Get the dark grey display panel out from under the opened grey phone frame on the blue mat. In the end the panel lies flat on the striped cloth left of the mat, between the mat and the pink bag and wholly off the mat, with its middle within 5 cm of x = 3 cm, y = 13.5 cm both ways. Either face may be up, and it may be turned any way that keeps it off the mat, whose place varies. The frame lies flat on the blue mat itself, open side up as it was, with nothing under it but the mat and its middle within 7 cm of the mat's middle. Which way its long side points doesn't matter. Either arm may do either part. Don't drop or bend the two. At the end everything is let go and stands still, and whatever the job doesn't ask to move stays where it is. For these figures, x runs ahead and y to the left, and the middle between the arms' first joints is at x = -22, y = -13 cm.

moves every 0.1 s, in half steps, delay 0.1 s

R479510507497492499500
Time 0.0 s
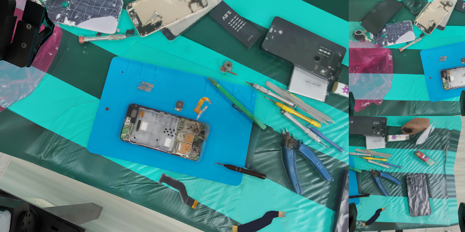C579 R578613251519587545593500462098 L453614306520589542592498461098

R459522515495486498500
R423540528490468495500
R398548535488456491500
R385550540485440488500
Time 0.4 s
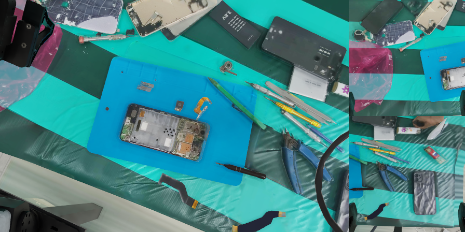C579 R567620255512590541598497478098 L453614306520589542592498461098

R383552542484432485500
R390552544481426483500
R395558544479422482500
R399560545477420483500
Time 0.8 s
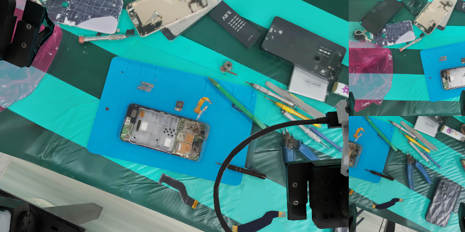C579 R546628262501594534598492518098 L453614306520589542592498461098

R400560540475418484500
R399558539475416484500
R395552540477414485500
R390552542478412487500
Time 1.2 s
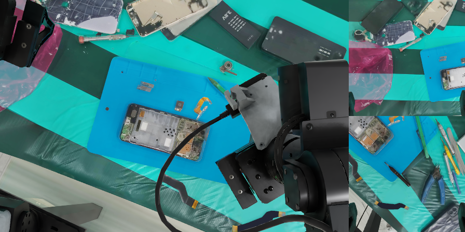C579 R528640268497598518580492559098 L453614306520589542592498461098

R387556541478412487500
R384572538476414487500
R384586533474418488500
R403590526480436490500
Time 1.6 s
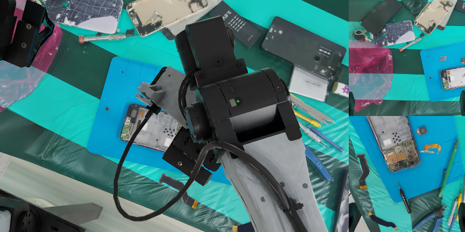C579 R509653276497600505546497589098 L453614306520589542592498461098

R421588522487454492500
R446566515494474496500
R459548515499486498500
R477524513500492500500
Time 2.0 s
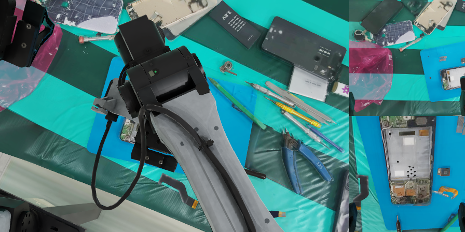C579 R498666279500600499529501596098 L453614306520589542592498461098

R488512507
R496506501
R497504499
R497502497
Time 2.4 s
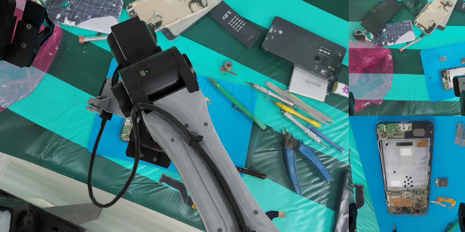C579 R496667280500600500529500596098 L453614306520589542592498461098

R497502497
R498502494
R500502494
R501502491
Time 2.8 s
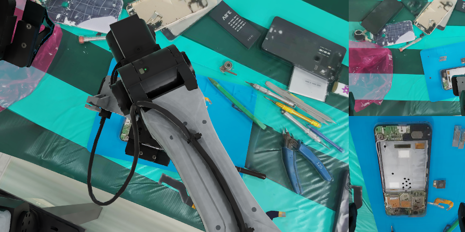C579 R496667281500600500528500596098 L453614306520589542592498461098

R500500494
R499500496
hold
hold
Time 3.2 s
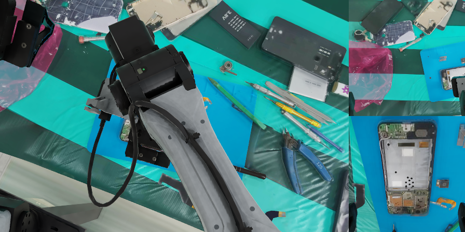C579 R496667280500600498527502596098 L453614306520589542592498461098

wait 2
R499522503
R498544505
R498562505501498502500
R497572503
R498566505
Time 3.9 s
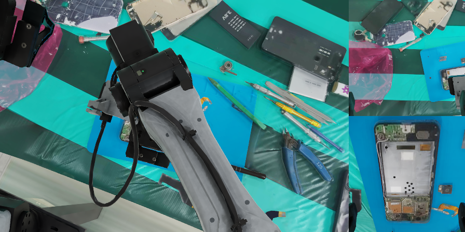C579 R496674279501600497527503596098 L453614306520589542592498461098

R495556508
R495546508
R496542506
R497536503
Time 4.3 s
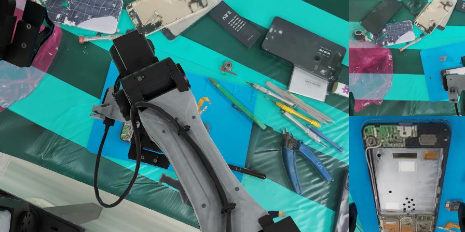C579 R496681280501600498526502596098 L453614306520589542592498461098

R498530501
R499522498
R499516498
R501514497
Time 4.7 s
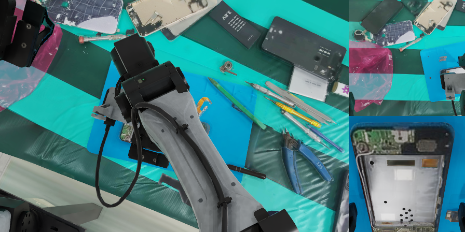C579 R496683281500600499526501596098 L453614306520589542592498461098

R501512496
R502512495
R502512493
R502510495
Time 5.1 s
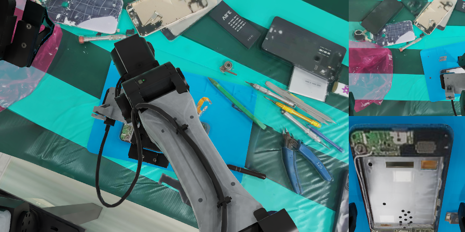C579 R496684280500600499526501596098 L453614306520589542592498461098

R501506497
hold
hold
hold
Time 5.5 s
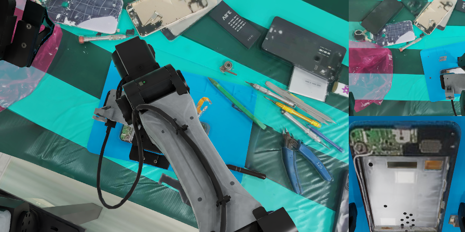C579 R496685280500600499526501597098 L453614306520589542592498461098

hold
R499500498500500500495
R501500496500500500495
R501498497500500500494
R499496498500500500494
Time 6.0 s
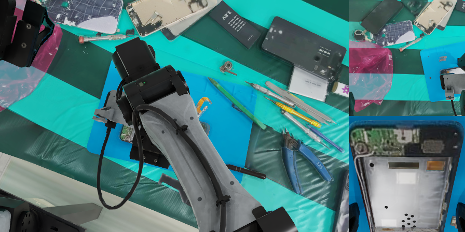C579 R496685280500600498526502597092 L453614306520589542592498461098

R498494501502500499494
R498494501502500499494
R498494501502500499494
R498494501502500499494
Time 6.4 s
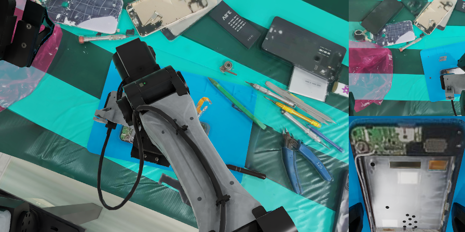C579 R496685280500600498526502597083 L453614306520589542592498461098

R498494501502500499494
R499494503502500499494
R499494503502500499494
R501494502502500499494
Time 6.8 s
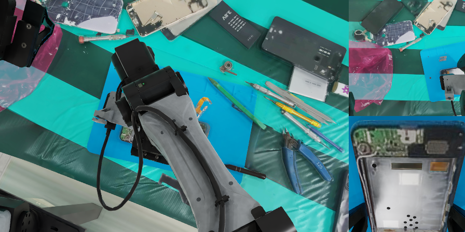C579 R496685279500600498526502597076 L453614306520589542592498461098

R501494504502500499494
R501494502502500499494
R501496502502500499495
R501496502502500499495
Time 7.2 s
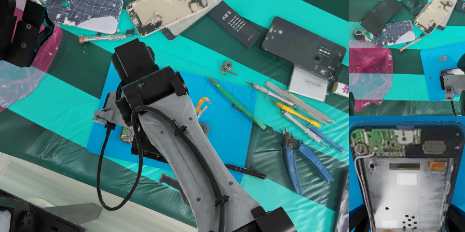C579 R496685279500600498526502597073 L453614306520589542592498461098

R501484502500500500507
R501470502
R506444500
R514422497
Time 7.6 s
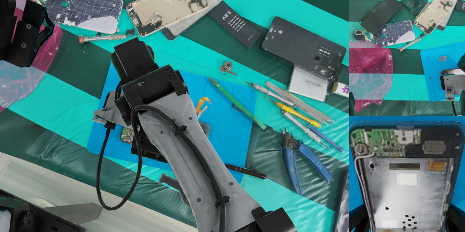C579 R496684279501600497526502597073 L453614306520589542592498461098

R551422477 L514514491499508503500
R589428459 L528530483498514505500
R633452439 L552554468496534512500
R656476426 L568564458496548518500
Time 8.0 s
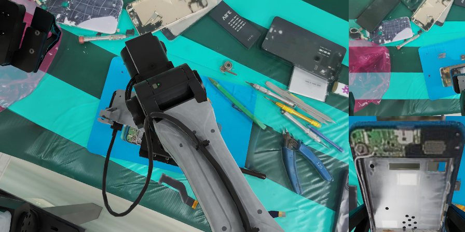C579 R506672275499600500527501596073 L457619304520591537589498454098

R659492423 L574568456496564523500
R655496429500494500500 L572568459496570525500
R649494436504490501500 L567568463497574527500
R648494438504488501500 L566570465493578528500
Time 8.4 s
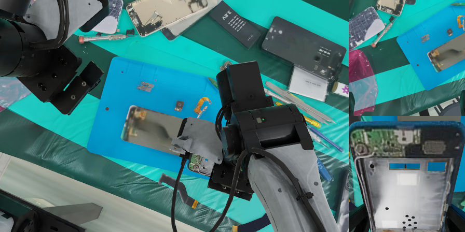C579 R530670263500600496531504595073 L468630296522594526570503429098

R631496444504486501500 L565574468491578529500
R615498448503484501500 L564574466491580529500
R585502459501484502500 L565576462491580529500
R562502467500484500500 L566576459491582529500
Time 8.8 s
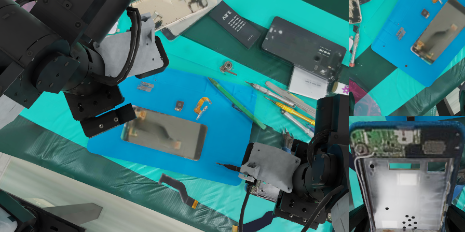C579 R554668253499600499532502595073 L482643289514598511529506405098

R531504480500486500500 L568586458489580529500
R512504487498488501500 L569598456489578529500
R504504492499492503500 L557600463492564524500
R502504493 L546596468494548519500
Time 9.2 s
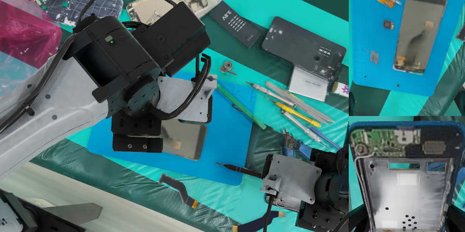C579 R558668251500600499527501596073 L494658282502600501488501401098

R502504493 L530576483497528510500
R500504494 L523560492499514504500
R500504494 L511536496501506502500
R499504496 L505518496
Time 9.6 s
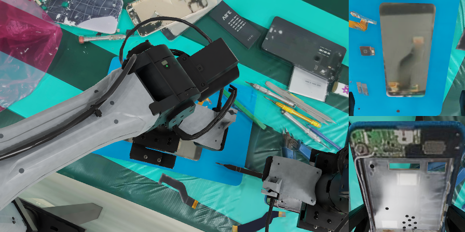C579 R558669251500600498526502597073 L498668280499600500477500403098

L499508496
L494506494
L493506492496502506500
L490506491496502506500
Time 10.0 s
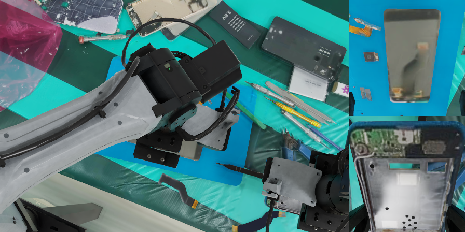C579 R558669251499600498526502597073 L500669281501600502477502403098

L490506491496502506500
L490506491496502506500
L491504493496500506500
L494504494
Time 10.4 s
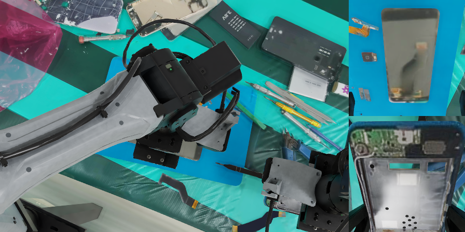C579 R558669251498600498526502597073 L499669280499600501476501403098

L494500496
hold
hold
hold
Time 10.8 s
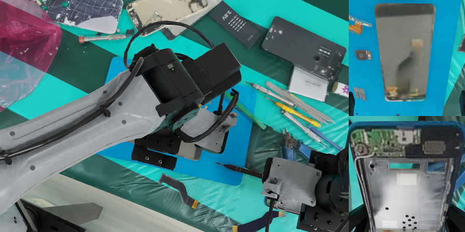C579 R558669251498600498526502597073 L498670280497600500476499403098

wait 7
L495522508501502497495
L488544513501504497495
L486560516501504497494
L494562519502504495495
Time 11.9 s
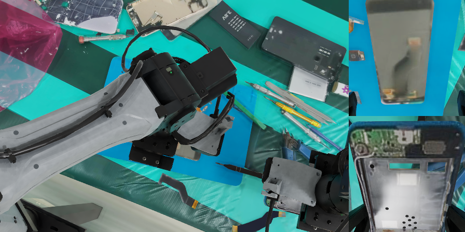C579 R558669251498600498526502597073 L496674279496600499475498403093

L507554521504504494500
L511550517502502495500
L511540513
L509530512
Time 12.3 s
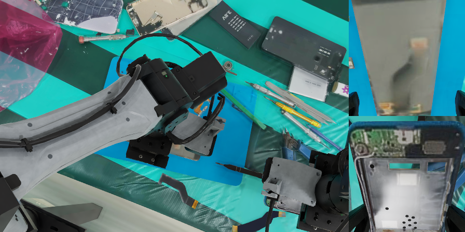C579 R558669251498600498526502597073 L495682280496600499474498403090

L508524510
L505522509
L502520506
L501520504
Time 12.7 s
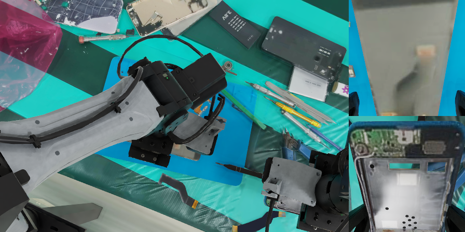C579 R558669251498600498526502597073 L496683281497600500474499403090

L502520506
L502520506
L499518504
L499514504
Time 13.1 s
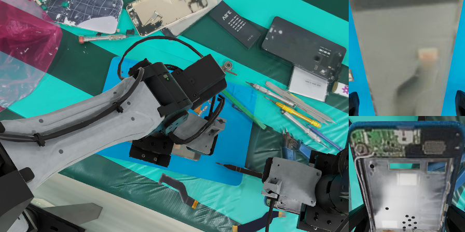C579 R558669251498600498526502597073 L496684281498600500474499403090

L499512504
L499512504
L499512504
L499510503
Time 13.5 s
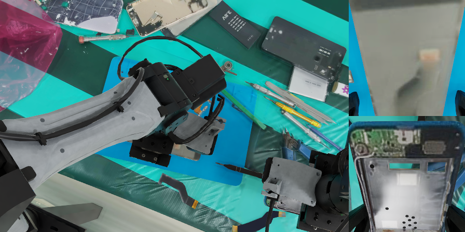C579 R558669251498600498526502597073 L496685281498600500474499403090

L500506500
hold
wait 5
L500502500500500500495
L500504500500500500495
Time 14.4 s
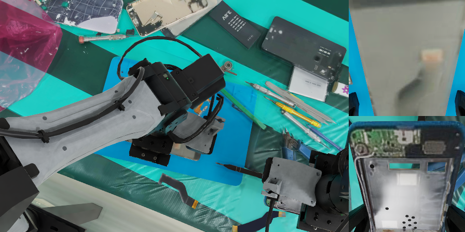C579 R558669251498600498526502597073 L496686282498600500474499403088

L499502498500502500494
L499502496500502500494
L499502496498502501494
L499502496498500501494
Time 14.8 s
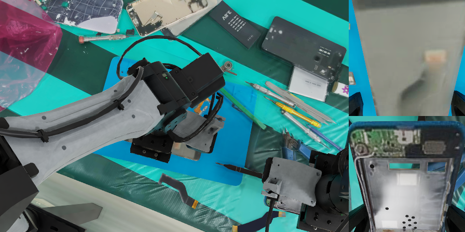C579 R558669251498600498526502597073 L496686282499600500474500403081

L497502497499500503494
L497502497499500503494
L496502495499500503494
L496502495499500503494
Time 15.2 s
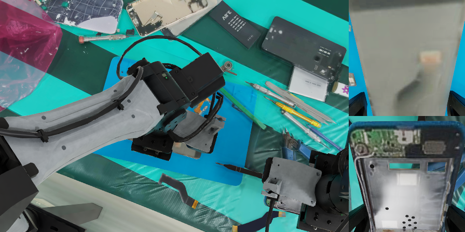C579 R558669251498600498526502597073 L497686282499600500474500403073

L494502496499500503494
L494502496499500503494
L495502498499500503494
L494502496499500503495
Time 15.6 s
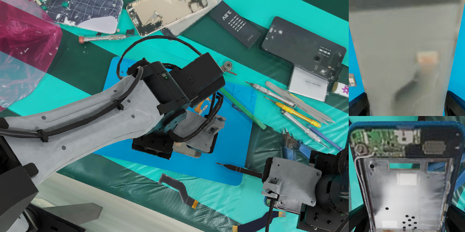C579 R558669251498600498526502597073 L497686282499600500474500404070

L494502496499500503495
L494492496499500503507
L494482496
L492458496499488503500
L489434498499478503500
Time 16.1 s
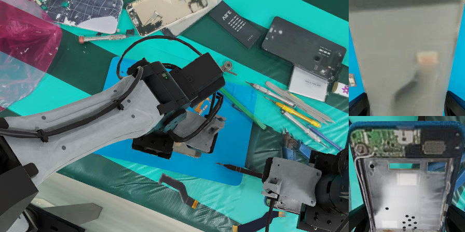C579 R558669251498600498526502597073 L497686282499600500474500403070

L463422505501452502500
L444414516504428499500
L423426523505410496500
L414448521506402498500
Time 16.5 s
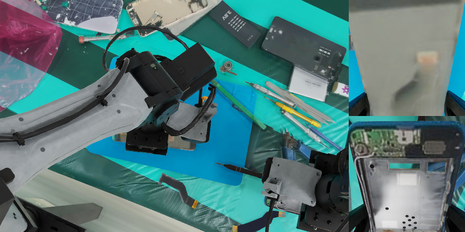C579 R558669251498600498526502597073 L491679283497600498495498400070

L409470512503398501500
L415476512503398501500
L419474517506396498500
L418472521508396497500
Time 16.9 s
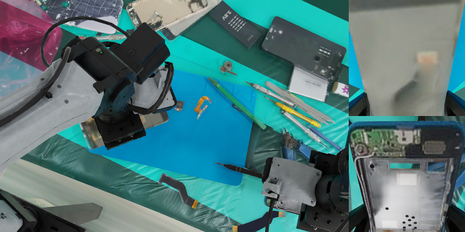C579 R558669251498600498526502597073 L476678285497600496544498410070

L410472522508396499500
L404474524506398500500
L404482524506422500500
L406490521506446500500
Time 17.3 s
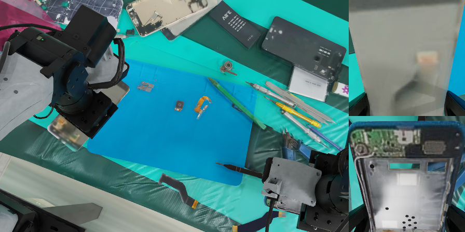C579 R558669251498600498526502597073 L460677288498600496583499444070

L433508516506472500500
L460524514510488498500
L487524517512500498500
L499520522513502500500
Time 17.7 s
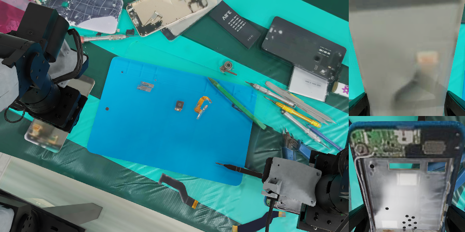C579 R558669251498600498526502597073 L449683287498600493592499461070

L503510526513502500500
L503506525513500500500
L501500521511500500500
L500498519511500500500
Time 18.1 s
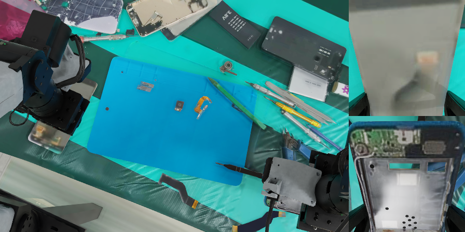C579 R558669251498600498526502597073 L449686288499600495592499460070

L500498517509500501500
L498500513507500502500
L498500511
L498502511
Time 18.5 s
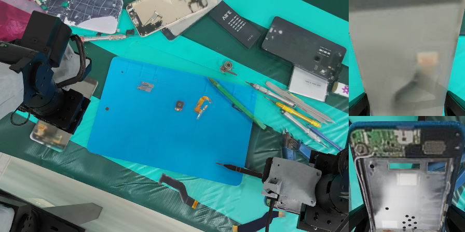C579 R558669251498600498526502597073 L449686289499600496592499460070

L498502511
L498502511
L497500510
L497500510
L497500510
L498500511
L498500511
L498502511
L498502511
L498500511
L497500510
L497500510
L498500511
L498500511504500501514
L498500511504500501510
R480500509 L498502511505500502505
R500500500 L500500500500500500500
